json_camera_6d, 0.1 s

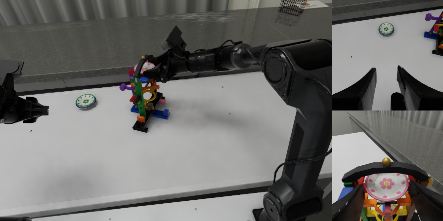R -45 -130 683, -88 7 47, 30 -67 68, 61. L -317 -2 531, 1 2 100, 100 4 -1, 32. Camera 582, -4 -72 -70
{"right": {"position": [-0.045, -0.130, 0.683], "rotation": [-0.361, -0.737, -0.571, 0.302, -0.672, 0.676], "gripper": 0.061}, "left": {"position": [-0.317, -0.002, 0.531], "rotation": [0.041, -0.999, 0.020, 0.999, 0.041, -0.012], "gripper": 0.032}}

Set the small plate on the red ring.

{"right": {"position": [-0.045, -0.130, 0.683], "rotation": [-0.361, -0.737, -0.571, 0.302, -0.672, 0.676], "gripper": 0.057}, "left": {"position": [-0.317, -0.003, 0.531], "rotation": [0.042, -0.999, 0.019, 0.999, 0.042, -0.012], "gripper": 0.033}}
